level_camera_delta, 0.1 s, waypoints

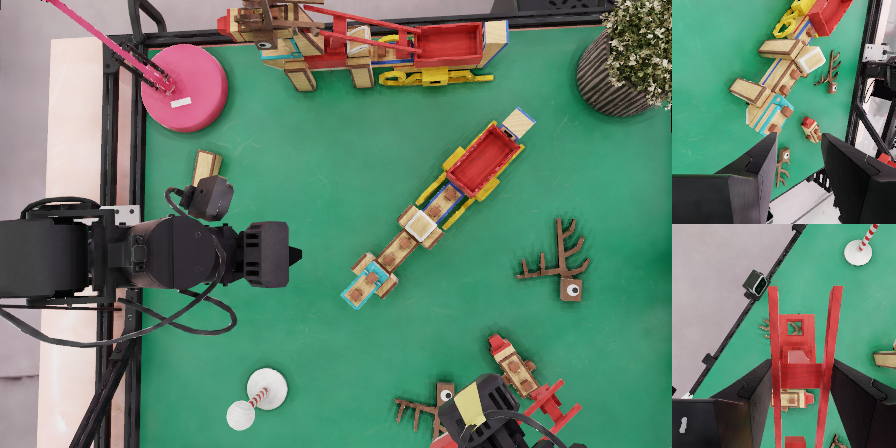R 77 513 -213, -34 90 -28, -55 5 84, 34. L -136 571 -8, 64 77 0, 77 -64 1, 28. Camera 822, -13 99 5, 99 13 0

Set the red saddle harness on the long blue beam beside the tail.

R467512554502492500486 L500500500500500499501
